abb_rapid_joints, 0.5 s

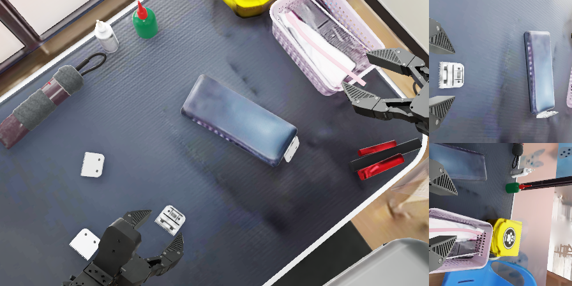R joints -14 -115 86 -149 -57 -29 -34, 296 -301 177, 78 22 -59, 28 -96 2, 61. L joints 17 51 -14 -142 6 55 -42, 273 110 46, 20 -56 -80, -94 -35 1, 62. Camera 203 43 960, 16 -10 -98, -55 -83 0
T_ROB_R: MoveAbsJ [-14.4,-115.4,85.7,-149.4,-56.5,-28.8,-33.7], vmax, fine, tool0;
T_ROB_R: g_MoveTo 60.8;
T_ROB_L: MoveAbsJ [16.5,51.0,-14.5,-142.4,6.3,54.8,-42.1], vmax, fine, tool0;
T_ROB_L: g_MoveTo 62.0;

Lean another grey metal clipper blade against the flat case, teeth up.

T_ROB_R: MoveAbsJ [-14.6,-115.8,85.4,-149.8,-56.8,-28.5,-33.8], vmax, fine, tool0;
T_ROB_R: g_MoveTo 61.6;
T_ROB_L: MoveAbsJ [7.2,51.0,-22.8,-144.9,4.1,65.8,-42.9], vmax, fine, tool0;
T_ROB_L: g_MoveTo 61.6;
